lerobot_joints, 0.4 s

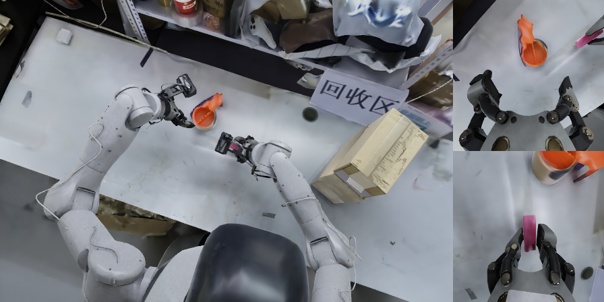R joints -39 -82 35 -78 -59 -35 62, 458 94 62, 20 52 -83, 98 -9 18, 27. L joints 51 -39 -67 -92 27 -24 -71, 502 301 151, 39 -35 -85, -65 -76 1, 120. Camera 183 45 1206, 21 7 -98, 31 -95 0
{"right_j1.pos": -38.9, "right_j2.pos": -81.5, "right_j3.pos": 35.3, "right_j4.pos": -78.0, "right_j5.pos": -58.9, "right_j6.pos": -34.6, "right_j7.pos": 62.2, "right_grip.pos": 22, "left_j1.pos": 51.2, "left_j2.pos": -39.5, "left_j3.pos": -66.9, "left_j4.pos": -92.3, "left_j5.pos": 26.7, "left_j6.pos": -24.1, "left_j7.pos": -71.3, "left_grip.pos": 100}

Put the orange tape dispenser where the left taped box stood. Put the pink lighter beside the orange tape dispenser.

{"right_j1.pos": -35.5, "right_j2.pos": -86.2, "right_j3.pos": 35.1, "right_j4.pos": -69.4, "right_j5.pos": -58.5, "right_j6.pos": -37.3, "right_j7.pos": 59.5, "right_grip.pos": 6, "left_j1.pos": 51.9, "left_j2.pos": -35.4, "left_j3.pos": -68.8, "left_j4.pos": -92.9, "left_j5.pos": 23.2, "left_j6.pos": -26.0, "left_j7.pos": -71.8, "left_grip.pos": 100}
